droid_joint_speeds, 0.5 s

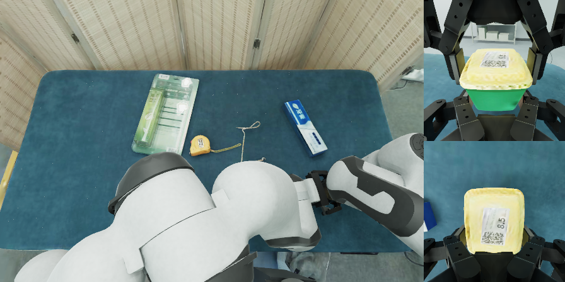R joints -16 -9 -6 -162 -2 152 10, 341 -385 104, -1 0 -100, -97 -26 1, 72. L joints -50 39 -8 -114 -159 134 130, 342 -388 66, 26 -92 -30, -96 -27 0, 58. Camera 149 -3 870, 38 4 -93, 8 -100 -1

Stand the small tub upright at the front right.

[0.13, 0.05, -0.31, 0.33, 0.50, -0.66, -0.52, 0.63, 0.07, 0.15, -0.06, 0.06, 0.00, -0.06, 0.08, 0.79]
